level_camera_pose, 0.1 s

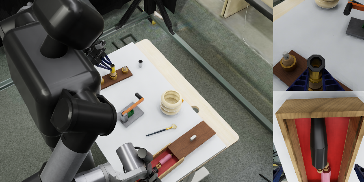R 59 1305 471, 22 96 17, -61 0 79, 103. L -130 1278 1020, 79 47 -39, -41 -7 -91, 20. Camera 1369, 0 83 56, 100 0 0
R515826368522596517439500579103 L467819505579547461459493409020

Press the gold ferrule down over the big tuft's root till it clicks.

R515826368522596517438500579103 L467820505579547462460494409000
